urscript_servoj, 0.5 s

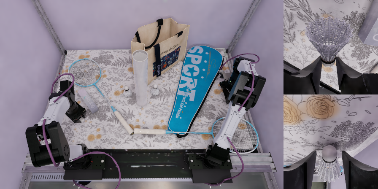R joints -24 137 109 -70 5 -35, 346 -497 17, -17 -3 -98, 19 -98 0, 49. L joints 11 76 46 -49 -7 -37, 210 347 71, 15 15 -98, 76 -65 2, 25. Camera -178 9 961, 51 1 -86, 0 -100 -2
servoj([-0.4144, 2.3951, 1.9070, -1.2300, 0.0930, -0.6042]) # right
rq_move(104) # right
servoj([0.1992, 1.3218, 0.7963, -0.8637, -0.1197, -0.6530]) # left
rq_move(178) # left

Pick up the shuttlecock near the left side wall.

servoj([-0.4144, 2.3951, 1.9038, -1.2300, 0.0949, -0.6042]) # right
rq_move(105) # right
servoj([0.1504, 1.3326, 0.6794, -0.7655, -0.2051, -0.8653]) # left
rq_move(255) # left
